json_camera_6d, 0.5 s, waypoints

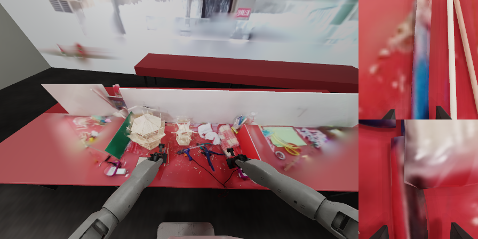R 403 339 887, 7 40 91, 97 -23 3, 46. L -138 304 923, 6 23 97, 99 9 -8, 29. Base. Camera 904, 0 -68 -73
{"right": {"position": [0.403, 0.339, 0.887], "rotation": [-0.220, -0.886, 0.408, 0.973, -0.230, 0.025], "gripper": 0.046}, "left": {"position": [-0.138, 0.304, 0.923], "rotation": [0.108, -0.969, 0.224, 0.992, 0.091, -0.083], "gripper": 0.029}, "base": [0.000, 0.000, 0.000]}

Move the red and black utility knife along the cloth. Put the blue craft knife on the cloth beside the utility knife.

{"right": {"position": [0.402, 0.345, 0.891], "rotation": [-0.221, -0.883, 0.415, 0.973, -0.228, 0.033], "gripper": 0.047}, "left": {"position": [-0.134, 0.309, 0.928], "rotation": [0.112, -0.968, 0.224, 0.991, 0.093, -0.093], "gripper": 0.030}, "base": [0.000, 0.000, 0.000]}
